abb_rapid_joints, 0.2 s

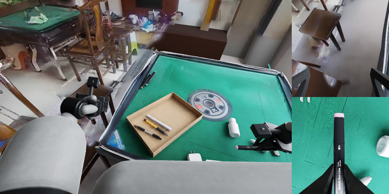R joints -36 94 -68 -105 7 -12 -44, 313 -357 73, 0 35 -94, 100 -2 -1, 14. L joints 15 41 8 -131 39 55 19, 519 311 104, 74 14 -66, 1 -98 -20, 89. Torso joints 637. Base. Camera 59 57 605, 70 2 -72, 2 -100 -1
T_ROB_R: MoveAbsJ [-36.4,93.6,-67.8,-105.4,7.0,-11.8,-43.6], vmax, fine, tool0;
T_ROB_R: g_MoveTo 14.2;
T_ROB_L: MoveAbsJ [14.7,40.7,7.6,-130.7,38.6,55.3,19.2], vmax, fine, tool0;
T_ROB_L: g_MoveTo 89.3;
Set_torso [636.7];
Set_base [0.0,0.0,0.0];

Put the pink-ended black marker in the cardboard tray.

T_ROB_R: MoveAbsJ [-37.8,91.9,-68.5,-109.4,9.6,-3.9,-42.7], vmax, fine, tool0;
T_ROB_R: g_MoveTo 0.0;
Set_base [-0.1,-0.1,0.0];
